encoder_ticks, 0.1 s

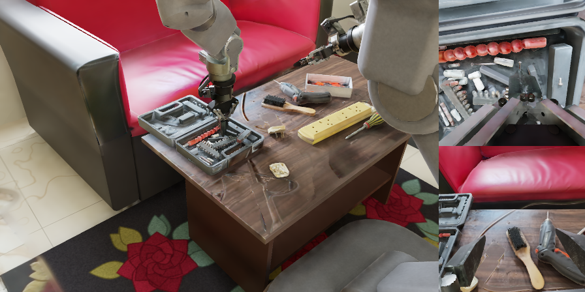R joints -90 68 24 115 19 -27 8, 423 -209 190, 81 13 -58, 16 -99 1, 88. L joints 3 -77 73 -56 -132 34 -48, 469 59 12, 0 -1 -100, -6 -100 1, 1. Camera -305 683 705, 63 -50 -59, -62 -79 0
1027,2827,2323,3358,2266,1740,2139,88,2081,1169,2873,1411,548,2439,1506,1

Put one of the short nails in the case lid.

1027,2827,2323,3358,2266,1740,2139,88,2064,1187,2867,1369,528,2436,1476,0
